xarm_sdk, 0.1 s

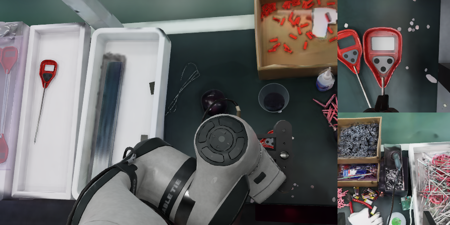R 353 -369 404, 49 0 -87, -3 -100 -2, 89. L 345 128 69, 1 -1 -100, -100 0 -1, 2. Camera 261 51 985, 20 25 -95, 4 -97 -25
right.set_servo_cartesian([353.1, -368.9, 403.7, -178.9, -29.5, -2.0])
right.set_gripper_position(850)
left.set_servo_cartesian([344.8, 128.2, 68.8, -179.6, -0.5, -90.3])
left.set_gripper_position(23)

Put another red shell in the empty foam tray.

left.set_servo_cartesian([339.8, 130.6, 74.4, -180.1, 0.1, -90.3])
left.set_gripper_position(0)
